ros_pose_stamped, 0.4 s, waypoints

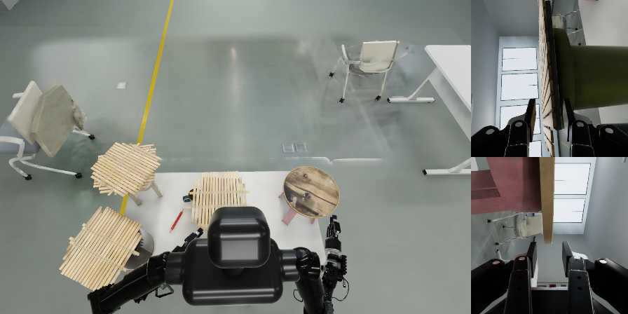R 250 -527 250, 97 -26 0, 0 0 100, 31. L 192 152 265, 76 -64 -11, -8 8 -99, 31. Camera -95 5 1431, 52 -3 -85, -2 -100 2
right_pose: {position: {x: 0.2503, y: -0.5274, z: 0.2496}, orientation: {x: 0.561, y: 0.432, z: 0.430, w: 0.560}}
right_gripper: {position: 0.0314}
left_pose: {position: {x: 0.1915, y: 0.1525, z: 0.2649}, orientation: {x: -0.313, y: 0.677, z: -0.602, w: 0.286}}
left_gripper: {position: 0.0313}

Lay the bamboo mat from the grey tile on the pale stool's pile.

right_pose: {position: {x: 0.2502, y: -0.5273, z: 0.2497}, orientation: {x: 0.561, y: 0.432, z: 0.430, w: 0.560}}
right_gripper: {position: 0.0322}
left_pose: {position: {x: 0.1929, y: 0.1516, z: 0.2654}, orientation: {x: -0.318, y: 0.673, z: -0.604, w: 0.285}}
left_gripper: {position: 0.0000}
